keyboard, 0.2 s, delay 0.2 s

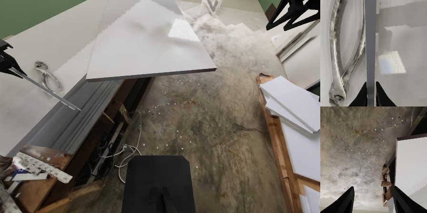R 336 120 335, 0 94 34, -100 0 -1, 49. L -470 262 269, -1 100 5, -48 4 -87, 10. Base. Camera 513, 3 87 50, 100 -3 0

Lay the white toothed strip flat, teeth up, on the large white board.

L> d50 r8 w26 i2 e7 j1 x10
